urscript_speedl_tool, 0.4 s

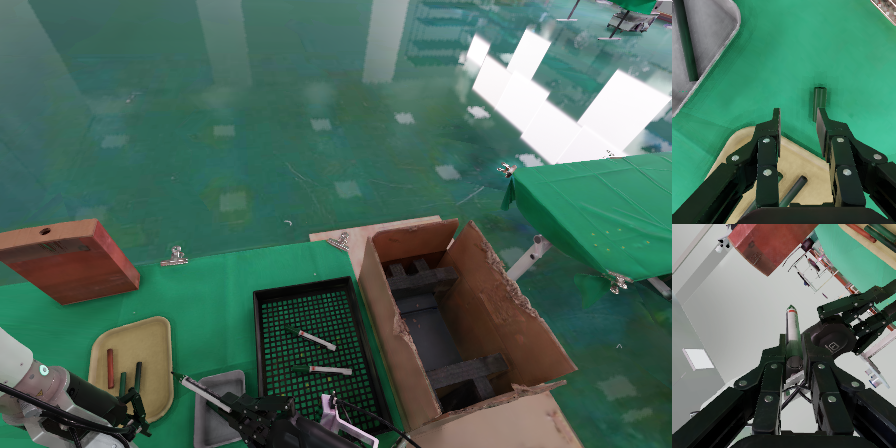R -133 568 95, -91 9 41, -24 71 -67, 13. L -315 696 57, 17 98 -12, -58 0 -82, 30. Camera 778, 6 75 65, 100 -7 0

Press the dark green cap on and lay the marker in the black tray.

speedl(in_tool([0.000, -0.002, -0.001, 0.01, 0.00, -0.56]), a=5) # right
rq_move(255) # right
speedl(in_tool([-0.004, 0.035, 0.043, 0.00, 0.07, 0.05]), a=5) # left
rq_move(176) # left
